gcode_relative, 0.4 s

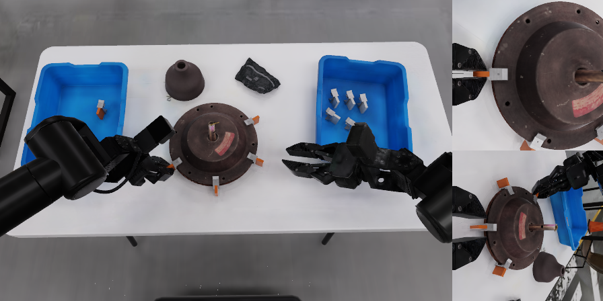R 424 -148 135, 35 76 -55, 91 -41 0, 25. L 432 154 38, 22 -34 -92, -84 -54 0, 7. Camera 147 5 864, 38 -1 -93, -1 -100 0

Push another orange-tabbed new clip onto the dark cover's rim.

T1 G91 G1 X0.0 Y0.0 Z0.0 A0.0 B0.0 C0.0 S25.2
T2 G91 G1 X-6.1 Y-2.9 Z2.0 A-0.2 B0.4 C1.5 S0.0
